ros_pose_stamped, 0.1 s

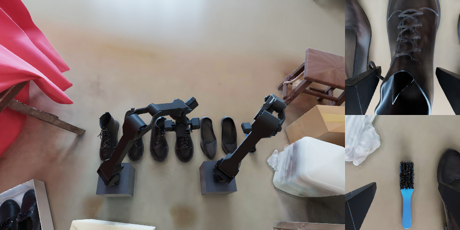R 204 -491 126, -37 -6 -93, -2 100 -6, 86. L 258 -95 100, -9 -16 -98, 1 99 -17, 75. Camera -154 -18 1085, 46 -2 -89, -2 -100 1
right_pose: {position: {x: 0.2037, y: -0.4914, z: 0.1257}, orientation: {x: 0.002, y: -0.982, z: 0.032, w: 0.188}}
right_gripper: {position: 0.0857}
left_pose: {position: {x: 0.2580, y: -0.0955, z: 0.0998}, orientation: {x: -0.008, y: -0.996, z: 0.083, w: 0.045}}
left_gripper: {position: 0.0748}

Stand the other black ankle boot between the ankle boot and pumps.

right_pose: {position: {x: 0.2040, y: -0.4917, z: 0.1259}, orientation: {x: 0.001, y: -0.982, z: 0.032, w: 0.188}}
right_gripper: {position: 0.0856}
left_pose: {position: {x: 0.2575, y: -0.0933, z: 0.1017}, orientation: {x: -0.008, y: -0.996, z: 0.079, w: 0.044}}
